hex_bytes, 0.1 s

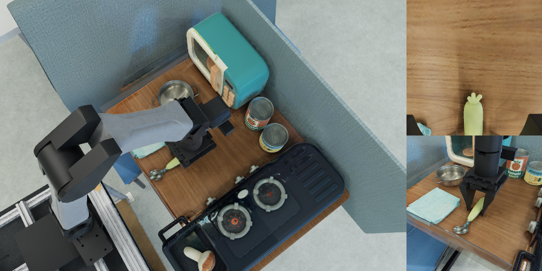R -71 874 206, -2 100 -1, 59 0 -80, 40. Camera 889, 0 95 30, 100 0 0

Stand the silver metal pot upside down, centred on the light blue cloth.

7DB7CB71C7F884181877B
